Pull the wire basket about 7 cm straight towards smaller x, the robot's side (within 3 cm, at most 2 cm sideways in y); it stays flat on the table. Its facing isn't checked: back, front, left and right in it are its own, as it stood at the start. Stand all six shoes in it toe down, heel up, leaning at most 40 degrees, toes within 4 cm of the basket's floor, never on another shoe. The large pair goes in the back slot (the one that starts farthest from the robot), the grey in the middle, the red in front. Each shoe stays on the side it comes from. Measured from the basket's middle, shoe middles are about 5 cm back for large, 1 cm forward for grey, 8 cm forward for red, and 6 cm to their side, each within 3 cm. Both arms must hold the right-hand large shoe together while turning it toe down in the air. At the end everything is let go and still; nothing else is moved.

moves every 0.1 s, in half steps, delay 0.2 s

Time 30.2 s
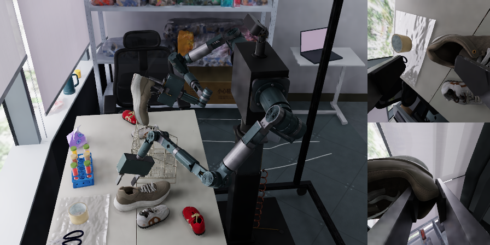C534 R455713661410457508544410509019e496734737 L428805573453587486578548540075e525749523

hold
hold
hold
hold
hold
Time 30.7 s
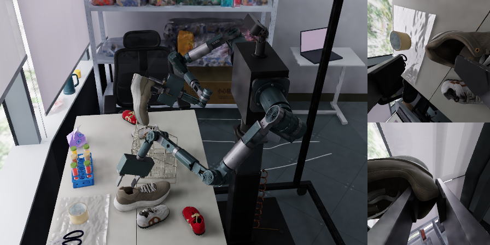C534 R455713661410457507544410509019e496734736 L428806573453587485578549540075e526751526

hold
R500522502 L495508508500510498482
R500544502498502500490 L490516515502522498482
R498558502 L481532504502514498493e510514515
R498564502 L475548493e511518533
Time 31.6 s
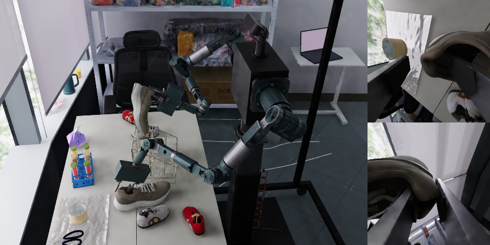C534 R454730662410457509544411510019e500741736 L422818574454588491582547533059e526752531

R500566500 L490518499
R500566500 L498504500
R500562500
R500560500 Le505506507
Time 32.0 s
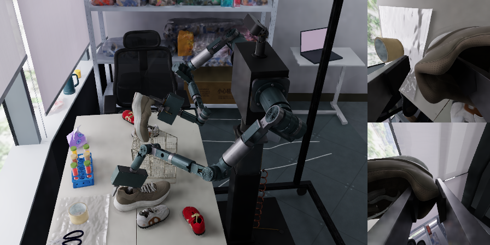C534 R454743662410457509544411511019e505747734 L420822573454588490582547533059e526751533

R500552498 Le505506507
R500544498
R500540500
R502540500
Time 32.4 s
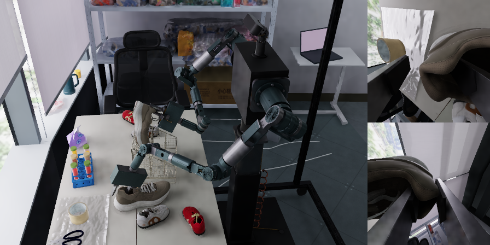C534 R454754662410457509544411511019e508751732 L419821573453588491582547533059e526752534

R502536500
R500534500
R500520500
R500506498
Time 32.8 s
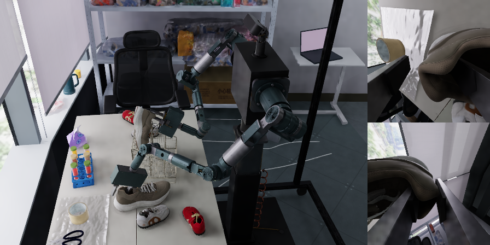C534 R454762662410457509544411511019e511754731 L419822573453588491582547533059e526752534

R500500500
hold
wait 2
R500500500500502500535 L500500500498500500460
R500500500500502500535 L500500500500500500460
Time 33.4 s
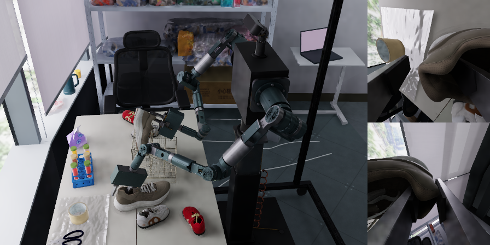C534 R454764661410457509544411510019e512755730 L419822573453588491582547533059e526752534

R500500500500500500522 L500500502500500500462
L500502500500500500476
L500500500500500500482
L500500498500500500482
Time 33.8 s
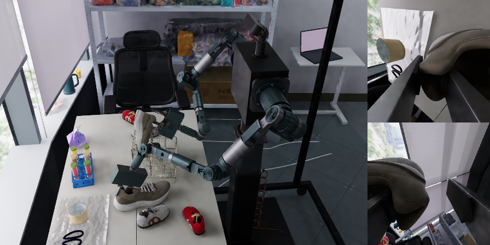C534 R454763661410457509544411510053e512755730 L419822573453588490582547533019e526752534

L500500500500500500482
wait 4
R520510498 L500476500
R541520494 L500452500
R559530492 L502424504500502504490
R567532491 L506404505499502506490
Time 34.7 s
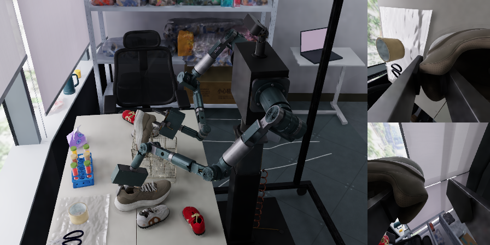C534 R456764661411456510545411511053e513756729 L420819573454588490582547532018e526752533

R565538517488510495500 L519394514497506514490
R562540543475522491500 L532392522494508521490
R543538565463524488500 L537398528493510527490
R526536577457524487500 L537402534493512531490e533534495
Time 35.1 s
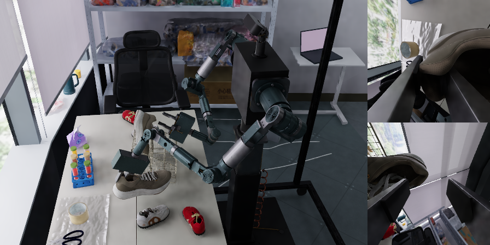C534 R470771664410459517544411514053e520762727 L423798575447584490579554529018e526752529

R507532587455518485500 L534404536490514533490e538538506
R496526590456512483500 L536408542492514533490
R486528591454504481500 L534406542492514535490
R481532586454498481500 L534406542492514535490e531530511
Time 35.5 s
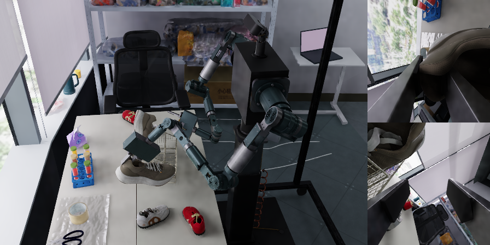C534 R474778680411478541538415536053e526766731 L430777582428568490566573518018e533758527

R481544582456492483500 L534406542492514535490e538536524
R480554574454486483500 L537412546494514534490
R480562570454486483500 L535412548496512536490
R483562569455486485500 L533410550496510538490e527524525
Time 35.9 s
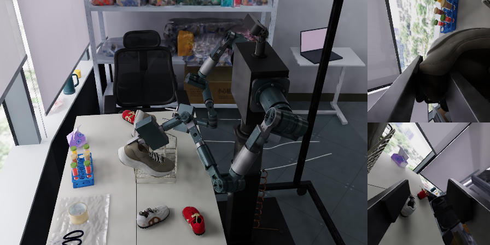C534 R470788699408509538522431569053e528764754 L438754592410543496543590506018e539764529

R483566567455486485500 L532414556498510540490e536532538
R483566565453486485500 L532420560500508540490
R483566563454484483500 L529424563500506542490
R483566563456484483500 L529426567502504542490e527520545
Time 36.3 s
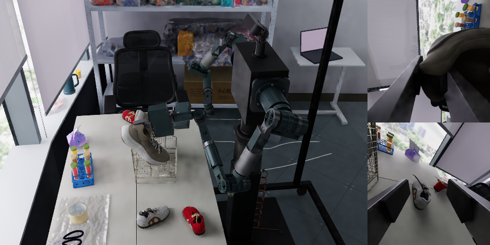C534 R467801709407528522507455589053e531756775 L443737602402518501518598502018e543767533

R484558559460486484500 L531434570501504544490e542528557
R486552555463488484500 L531444570503502547490
R490538541473492489500 L527456563499502548490
R490524533483496494500 L525464563497502546490e503500528
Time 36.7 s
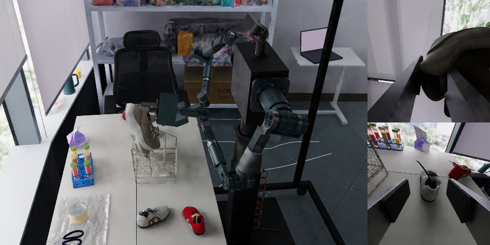C534 R464816720411545494490492599053e536741796 L450720618402479504479598504018e548770541

R494512515492498497500 L517478544499502532490e507502529
R499502508e488490501 L513486530500502522490
Re486494497 L505494513499500512490
L500498504e505502509
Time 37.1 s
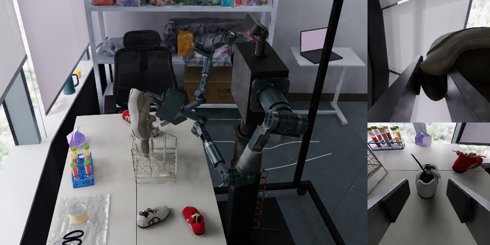C534 R462819725412547490488499599053e538735801 L455714628411454506455589503018e548770546

Le511506507
hold
hold
hold
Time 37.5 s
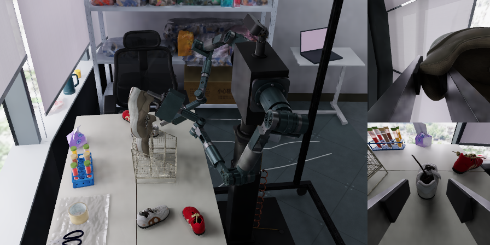C534 R462819724412547490488499599053e537735801 L455714629412453507453588503018e549771547

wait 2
R489520493500504500527 L502502502498490498490
R477540489498508498527 L502504502498480498490
R469546485498508498508 L502526504500486500490e537512546
R463544488500506500500 L502548504500494500490e543518529
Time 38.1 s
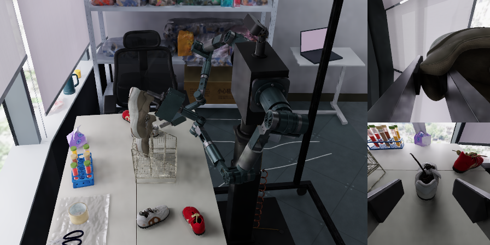C534 R461822724412547492490499599076e536737799 L455714629412453502453588500018e550771549

R461538490 L498568498
R458532496 L498570500
R462526498 L500568500
R464522496 L500568500e531512507
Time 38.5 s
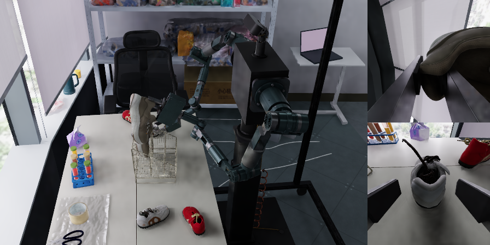C534 R453831722413548494493500600080e533743792 L455724629412453498453589498018e556773555

R480512498 L500568502e535512514
R494502499 L500572500
L500570500
L500568500
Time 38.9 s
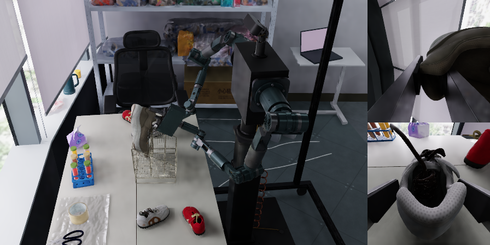C534 R448835722412548495494499600080e532746789 L456739629412453498453588498018e560775555

L500564500e513502511
L500558500e514502516
L498552500
L498544500
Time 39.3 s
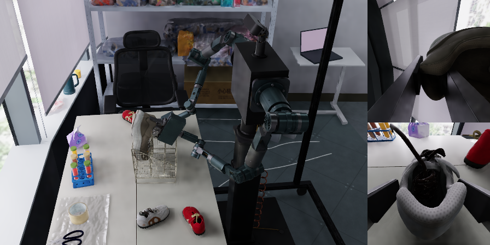C534 R448835722412548495494499600080e532746789 L456752629412453498453588498018e561775556

L500536502
L500534500
L500522500
L500508502e509502507
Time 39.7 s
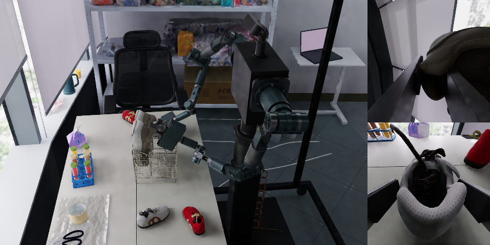C534 R448835722412548495494499600080e532746789 L456760629412452498452588498018e561774559

Le510502505
L498504498
hold
hold
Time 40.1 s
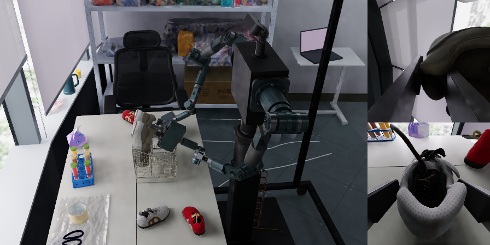C534 R448835722412548495494499600080e532746789 L456761629412452498453588499018e561774560

R500500500500500500460 L500500500498500500534
R500500500500500500460 L500500500498500500534
R500500500500500500460 L500500498500500500521
R500500500500500500460 L500500500
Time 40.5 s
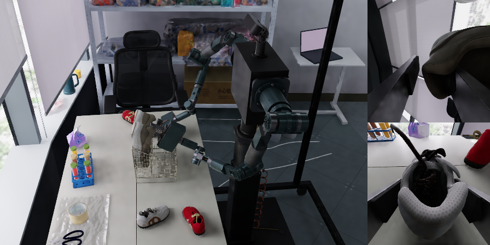C534 R448835722412548495494500600066e532746789 L455762629412453499453588498041e561774560

R500500500500500500460
hold
L520510500
L540522500
R500476500 L558532502
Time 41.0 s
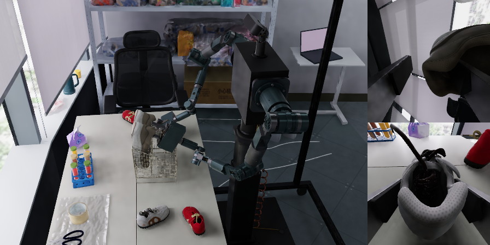C534 R448835722412548495494500600066e532745789 L456762629412453498453588498051e562775559

R500452500 L568538503
R500424496506498499490 L561544476511490491500
R503406492512494499490 L550548449520482482500e578514518
R510406483528486497490 L532546431529476475500e578510524
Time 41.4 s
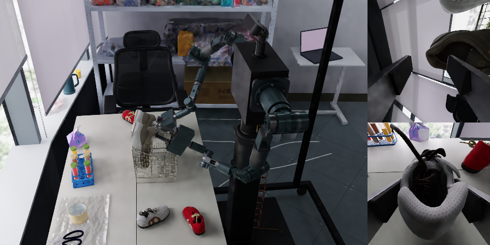C534 R448828722413549495494499600066e531742791 L468769628411454496454589498051e570777559

R519414474545480495490 L517544417535472472500
R522424464551474493490 L503532418539470472500
R524434462555472492490 L495530419543470472500
R526446461557472492490 L486528424545470475500e509492527
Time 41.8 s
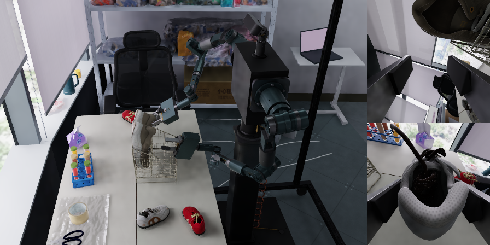C534 R451810718415553499482474595066e525733794 L473778613408474472470595512051e583779563

R529454459557470492490 L482530428545470473500e481494512
R531456459559470490490 L475526437547472475500
R530458461560470488490 L472526441549470477500
R531458459558470486490 L472530443548470479500
